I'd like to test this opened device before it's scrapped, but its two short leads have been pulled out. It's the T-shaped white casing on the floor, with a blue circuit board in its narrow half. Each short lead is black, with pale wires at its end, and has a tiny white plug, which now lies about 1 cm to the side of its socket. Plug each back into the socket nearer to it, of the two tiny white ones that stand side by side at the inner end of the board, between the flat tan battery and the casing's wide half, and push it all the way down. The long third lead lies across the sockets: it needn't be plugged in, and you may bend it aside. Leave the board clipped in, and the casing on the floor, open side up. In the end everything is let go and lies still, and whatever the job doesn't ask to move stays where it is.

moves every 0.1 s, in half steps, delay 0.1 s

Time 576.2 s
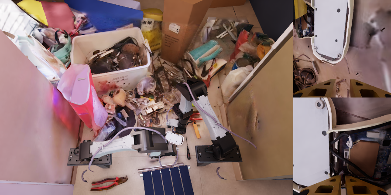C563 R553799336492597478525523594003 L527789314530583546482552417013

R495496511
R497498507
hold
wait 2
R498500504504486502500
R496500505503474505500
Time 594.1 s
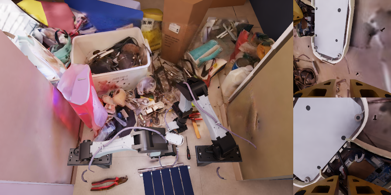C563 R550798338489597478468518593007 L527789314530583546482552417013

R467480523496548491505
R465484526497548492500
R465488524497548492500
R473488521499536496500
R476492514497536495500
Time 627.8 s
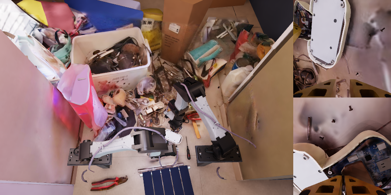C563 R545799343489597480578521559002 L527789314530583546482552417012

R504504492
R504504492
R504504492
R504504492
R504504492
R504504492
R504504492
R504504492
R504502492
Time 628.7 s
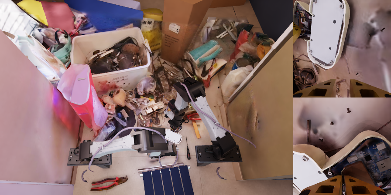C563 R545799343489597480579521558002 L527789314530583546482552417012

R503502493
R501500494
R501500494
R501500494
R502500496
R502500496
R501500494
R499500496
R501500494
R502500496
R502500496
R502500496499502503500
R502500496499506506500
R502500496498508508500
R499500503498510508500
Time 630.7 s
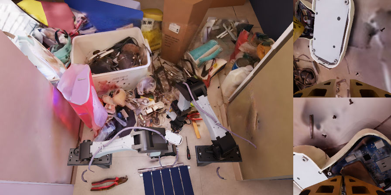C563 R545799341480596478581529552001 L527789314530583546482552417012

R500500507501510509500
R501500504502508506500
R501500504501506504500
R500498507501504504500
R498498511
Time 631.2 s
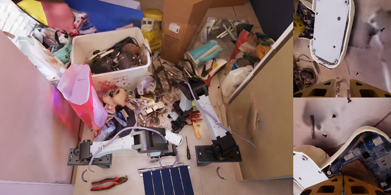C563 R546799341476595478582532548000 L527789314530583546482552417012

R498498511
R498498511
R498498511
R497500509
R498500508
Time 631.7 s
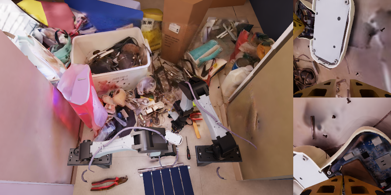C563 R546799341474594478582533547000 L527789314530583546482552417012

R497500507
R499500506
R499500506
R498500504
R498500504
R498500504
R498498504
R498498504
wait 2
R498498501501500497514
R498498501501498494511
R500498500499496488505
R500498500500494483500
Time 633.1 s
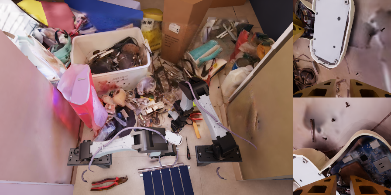C563 R545799342474594479582533546012 L527789314530583546482552417012

R499498498500492478500
R499498498499490474500
R501498502502492474500
R501498504503492476500
R506498501503494479500
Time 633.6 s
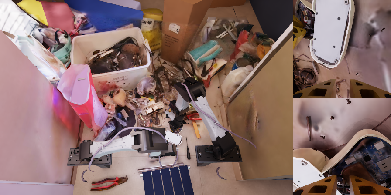C563 R545800341486596476583524550011 L527789314530583546482552417012

R504498502502494482500
R506500501503496486500
R504500499502496489500
R505500497502498492500
R505500497500498493500
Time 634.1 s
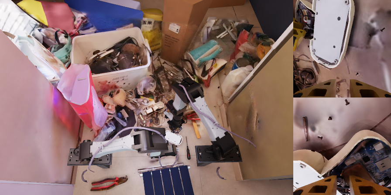C563 R544800341493597476584519552011 L527789314530583546482552417012

R504498495501498494500
R503500498
R503500498
hold
R502498496
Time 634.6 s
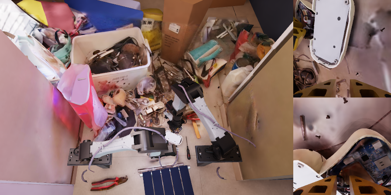C563 R545800341496597477584516552011 L527789314530583546482552417012

hold
R501498497
hold
hold
hold
hold
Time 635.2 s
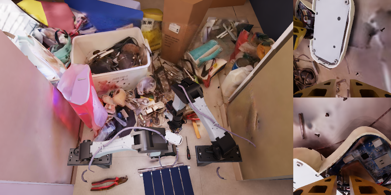C563 R545800341496597476584516552011 L527789314530583546482552417012

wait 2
R498500501
R497500499
R496500498
hold
R497500499500498500495
R498500501500498500495
R498500501500500500495
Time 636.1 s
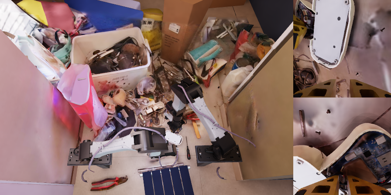C563 R545800340497597476584516553006 L527789314530583546482552417012

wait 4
R498500504500500500505
hold
R498500504
R498500504
R498500504
hold
hold
hold
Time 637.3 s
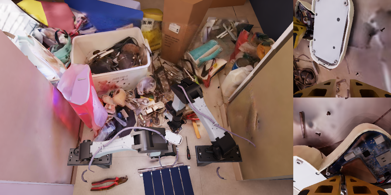C563 R545800340497597476583516553003 L527789314530583546482552417012

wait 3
R502500499501502502500
R502500499502504506500
R503500498503506508500
R504500495502508511500
R503500493502510513500
R503500493501512516500
R503500493501514516500
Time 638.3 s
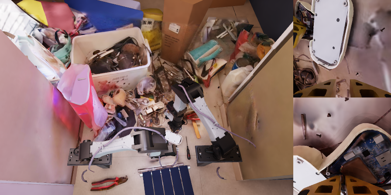C563 R545800340492598479584518552003 L527789314530583546482552417012

R503500493501514516500
R503500493500512514500
R503500493500512514500
R503500493501510512500
R503500493500508510500
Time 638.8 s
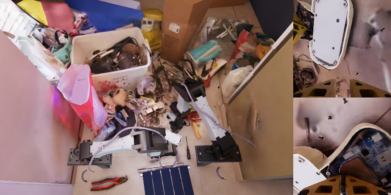C563 R545800341483597483585523547003 L527789314530583546482552417012

R503500491497506507500
R503500491496506505500
R505500489496506505500
R505500489496504505500
R505500489497504502500
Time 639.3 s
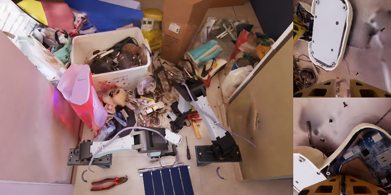C563 R545800341480597484586525545003 L527789314530583546482552417012

R503500491
R502500492
R502500496
hold
hold
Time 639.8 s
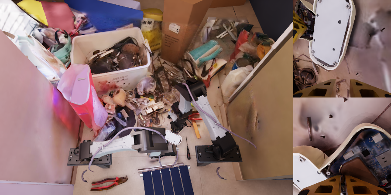C563 R545799340479596483586526544003 L527789314530583546482552417012

hold
R502502499501498502500
R501504497
R501504497501496504500
R501506497501496504500
R501506494
R502508492
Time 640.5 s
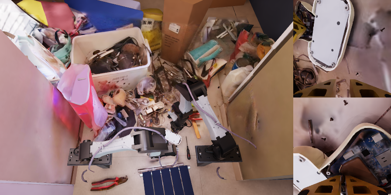C563 R545800341477596484586527544003 L527789314530583546482552417012

R502506492
R502506492
R502506492
R502506492
R502506492
R503506493
R504504495
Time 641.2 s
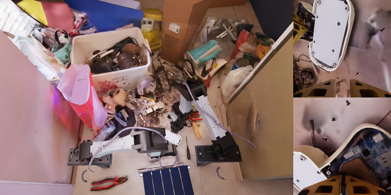C563 R545800340476596484585529545003 L527789314530583546482552417012

R504504495
R505504497
R505504497
R505504497
R503504498
R503504498
R503504498
R503504498
R503504498
R502500499500498500500
R501498502
R503498501500496500500
R504498502503494501500
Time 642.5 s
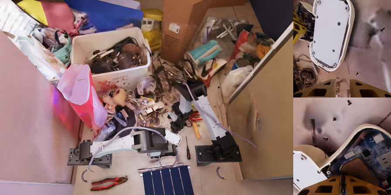C563 R545800340476596484584529546003 L527789314530583546482552417012

R504498502503492501500
R507498500502492499500
R507498500499492498500
R508498502502494499500
R508498502
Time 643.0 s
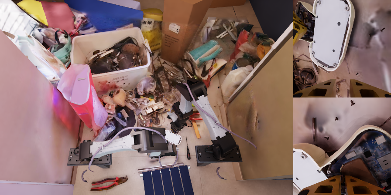C563 R545800340475595483582530550003 L527789314530583546482552417012

R508498502501496497500
R509498499
R508498502
R507498503
R506498501
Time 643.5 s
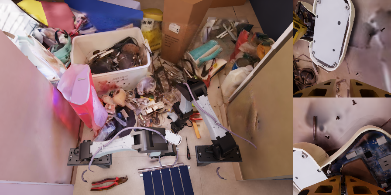C563 R545800340475595483580530551003 L527789314530583546482552417012

R502498503
R502498503
R502498503
R502498503
R502498503
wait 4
R498498501
R500498500
R500498500502500499514
R498498504502500499506
R495496503
R491496501
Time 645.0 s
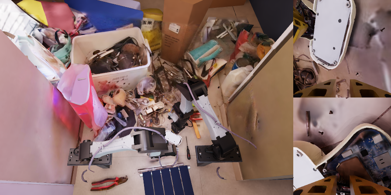C563 R547800340478596483581528551010 L527789314530583546482552417012

R492496503
R491496504
R491496504
R492490506
R493484507
R493474512
R492464517
R491452516502500506511
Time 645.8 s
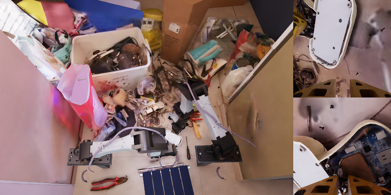C563 R548798338479596481581528551008 L527789314530583546482552417012

R488444518505500507511
R492428510505500507526
R497418502505500507521
R499428498503500505520
R500444500505500507511
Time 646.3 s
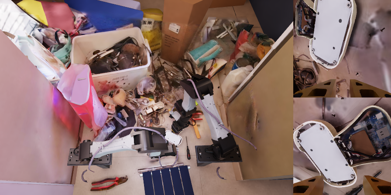C563 R548786337479596482581527551042 L527789314530583546482552417012

R499468503502500506505
R496482505
R491490511502500506500
R491490511502500506500
R489490512502498506500
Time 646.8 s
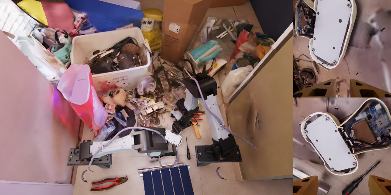C563 R550782336479596482582527551049 L527789314530583546482552417012

R489490512502498506500
R489492512505500507500
R490494510503500505500
R493496505
R496498501
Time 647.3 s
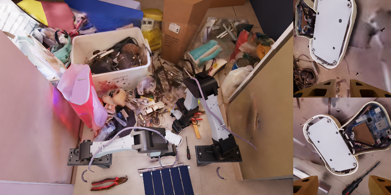C563 R549781337478596482581528551049 L527789314530583546482552417012

R496500501
hold
hold
hold
R496520508506502491495
R492542513509502482495
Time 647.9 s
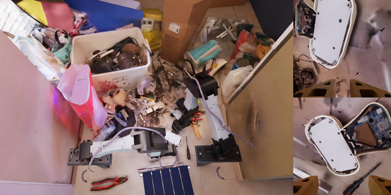C563 R549781337477596483581529551048 L527789314530583546482552417012

R495560513512504475490
R499570503510506472490
R512566492504508471490
R516550491503508476490
R514544495504506481490
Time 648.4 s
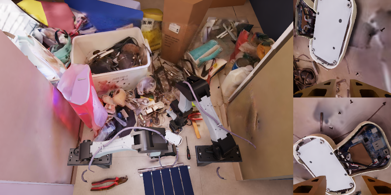C563 R545788341486598490583517552031 L527789314530583546482552417012

R513542494505504482490
R512542492503504483490
R512540489503504483490
R514534488500504486494
R513534487499502488500
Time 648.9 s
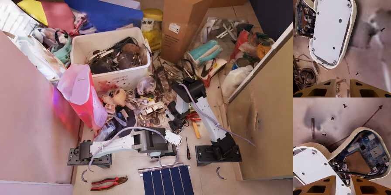C563 R545792342491599493585511551012 L527789314530583546482552417012

R513534487500502490500
R513532484499500491500
R515530483498500489500
R513528487499500491500
R513526487499500491500
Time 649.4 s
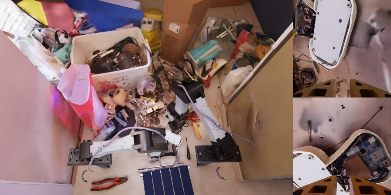C563 R545794342492600494586510551012 L527789314530583546482552417012

R513524484499500491500
R513524484499500491500
R513522484499500491500
R513522484497500492500
R513518487497502492500
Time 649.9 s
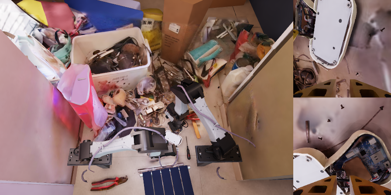C563 R545796341493600494586509551012 L527789314530583546482552417012

R507510495
R502504499
hold
R502500496
R502500496
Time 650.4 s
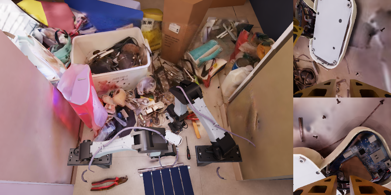C563 R546798341496600494586507550012 L527789314530583546482552417012

hold
R501504497
R501506497
R499508498
R497506499
R497506499
R497504499
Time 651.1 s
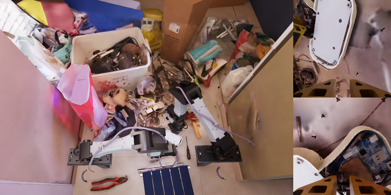C563 R546799340496600493586507550012 L527789314530583546482552417012

R499504498
hold
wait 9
R500502500
hold
hold
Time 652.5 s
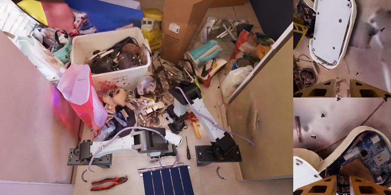C563 R546800340496600493586507550012 L527789314530583546482552417012

hold
R498500501
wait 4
R500500500500500500495
R500500500500500500495
R500500500500500500495
hold
hold
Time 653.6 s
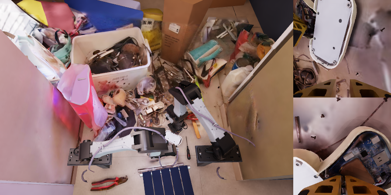C563 R546800340496600493586507550003 L527789314530583546482552417012

hold
hold
R500500500500500500505
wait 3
R500500500498502501500
R500500500496502501500
R500500500492504503500
R498500504489506505500
R498500501486508507500
R498500501484510509500
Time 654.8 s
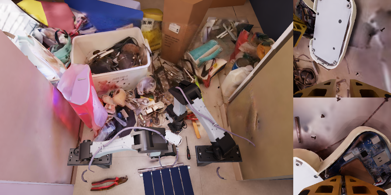C563 R546800340497599490587508549002 L527789314530583546482552417012

R498500501484510509500
R498500501484510509500
R500500500484510509500
R500502500482512510500
R500502500482512510500
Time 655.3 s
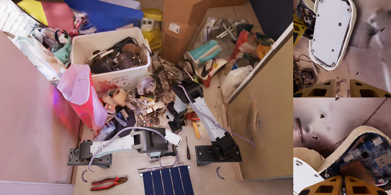C563 R546800340493598481589515543002 L527789314530583546482552417012

R500502500484510509500
R500502500487510509500
R500502500488508508500
R500502500491506508500
R500500500493506507500
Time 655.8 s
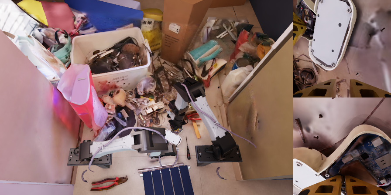C563 R546800340488595472591521536002 L527789314530583546482552417012

R500500500495504506500
R500500500496502505500
hold
hold
hold
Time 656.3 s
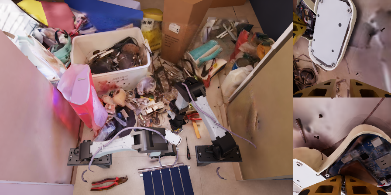C563 R546800340486595471591524534002 L527789314530583546482552417012

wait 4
R500500500502498499500
R500498500504496499500
R500498500508494497500
R502498499509492496500
R504498499512490497500
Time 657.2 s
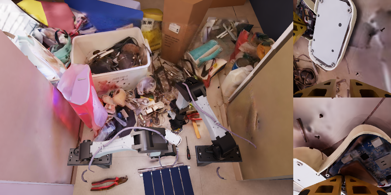C563 R546800340485594470591525533002 L527789314530583546482552417012

R504498499515488494500
R503498498517486493500
R502498499516484491500
R503498498516484491500
R503498498516486491500
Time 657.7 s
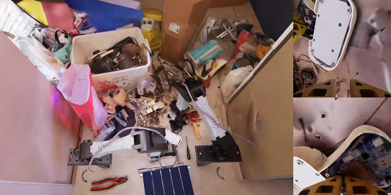C563 R546800340486596476589523538002 L527789314530583546482552417012

R503498498514488493500
R503498498512488492500
R503498498508490494500
R503498498507492493500
R503498498505494494500
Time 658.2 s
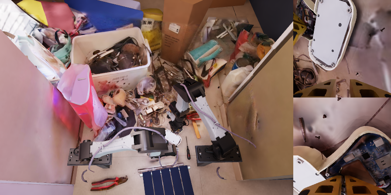C563 R546800340487597480588520543002 L527789314530583546482552417012

R503498498505494494500
R503498498505494494500
R503498498505494494500
R503498498505494494500
R503498498505494494500
R503498498505494494500
R503498498505494494500
R503498498505494494500
R503498498505494494500
R503498498505494494500
R505500497504498495500
R505502494503500493500
R507502493500506493500
R507504493500514493500
R507504493499520491500
R507504493497524492500
R508504494496526491500
R508504494496526491500
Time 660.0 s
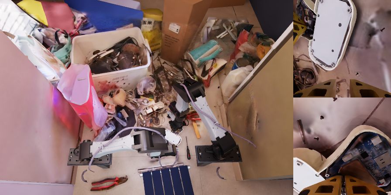C563 R546800340488597480591519537002 L527789314530583546482552417012

R507504495497524492500
R506504498497522495500
R507504495497516495500
R504504495498512497500
R505504497499508496500
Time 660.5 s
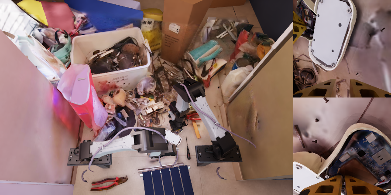C563 R546800340488597480594518528002 L527789314530583546482552417012

R504504495498506497500
R504504495498506497500
R503504498
R505504497
R505504497
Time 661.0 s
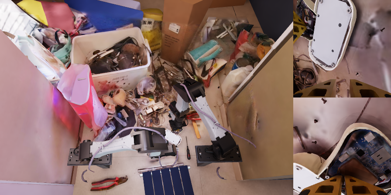C563 R546800340488597480595517525002 L527789314530583546482552417012

R504504495
R504504495
R504504495
R504504495
R504504495
R504504495
R504504495
R502502499
R501500502502498499500
R499498503503494501500
